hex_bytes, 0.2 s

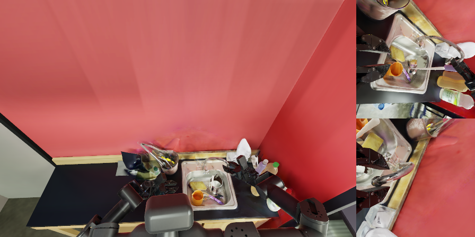R 303 1095 556, -41 62 66, 84 -1 53, 39. L -52 1123 424, 72 64 28, 36 1 -93, 26. Camera 1286, -2 73 68, 100 3 0

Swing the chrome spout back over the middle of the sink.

7CD61E7C76E087D8E0A2B8007F174F80284E7ECBF9
